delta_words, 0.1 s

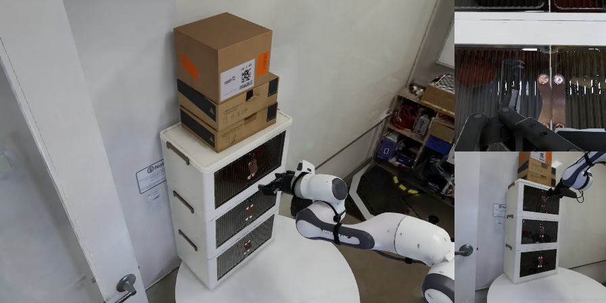R 157 982 991, -57 51 65, -75 0 -66, 89. Camera 1664, 0 64 77, 100 0 0

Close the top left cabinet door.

done
